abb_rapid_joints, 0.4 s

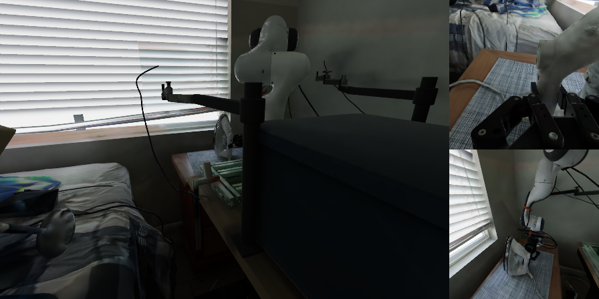R joints -36 52 2 -117 55 102 3, 403 -30 95, 5 95 -31, 99 -1 13, 29. Camera -696 491 468, 87 -39 -31, -41 -91 0
MoveAbsJ [-36.1,51.6,1.7,-116.5,54.7,101.9,3.5], vmax, fine, tool0;
g_MoveTo 28.5;

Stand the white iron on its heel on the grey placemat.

MoveAbsJ [-36.0,53.5,1.7,-114.6,54.4,101.7,3.4], vmax, fine, tool0;
g_MoveTo 0.1;
